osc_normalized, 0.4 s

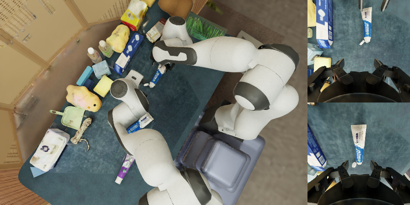R 471 -277 122, 0 37 -93, -100 0 0, 62. L 515 -98 147, 0 -22 -97, -100 1 0, 85. Camera 315 61 1283, 7 -13 -99, -86 -51 0

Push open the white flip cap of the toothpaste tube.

[-0.005, 0.002, -0.001, 0.000, 0.000, 0.000, -0.45, 0.000, 0.000, 0.000, 0.000, 0.000, 0.000, -1.00]
